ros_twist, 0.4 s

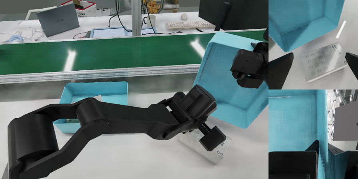R 404 -328 408, 98 -13 -12, 11 -8 99, 2. L 276 -190 222, 42 -66 -62, -86 -50 -6, 86. Camera -20 26 715, 66 1 -75, -2 -100 -3

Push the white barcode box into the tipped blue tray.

right_twist: {linear: {x: 0.000, y: 0.000, z: 0.000}, angular: {x: 0.00, y: 0.00, z: 0.00}}
right_gripper: {position: 0.000}
left_twist: {linear: {x: -0.050, y: -0.064, z: -0.203}, angular: {x: 0.00, y: -0.04, z: -0.09}}
left_gripper: {position: 0.086}
